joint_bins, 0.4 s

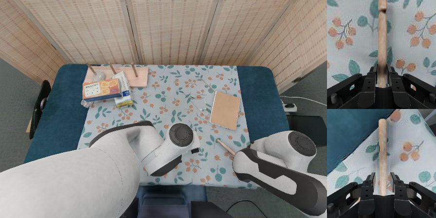R joints -19 -1 1 -164 0 163 69, 335 -358 50, -1 0 -100, -75 66 1, 29. L joints -9 13 -28 -146 15 157 -21, 347 -36 49, 0 1 -100, -96 -28 0, 16. Camera 254 3 766, 40 3 -92, 5 -100 -1

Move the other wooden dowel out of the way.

137 132 129 170 127 90 117 137 145 97 135 98 92 133 176 0
